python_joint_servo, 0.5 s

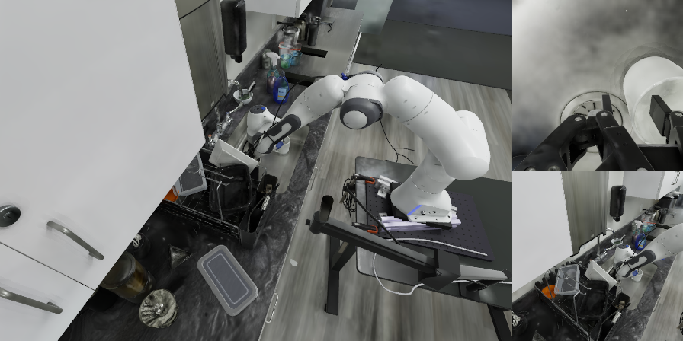R joints -9 64 -5 -80 8 146 24, 698 -169 87, 5 -2 -100, 68 74 2, 41. Camera 479 675 1067, 15 -62 -77, -97 -24 0
arm.servo_j([-0.155, 1.117, -0.095, -1.392, 0.138, 2.546, 0.418])
arm.gripper.move(0.041)

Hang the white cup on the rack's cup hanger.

arm.servo_j([-0.147, 1.168, -0.105, -1.333, 0.140, 2.529, 0.450])
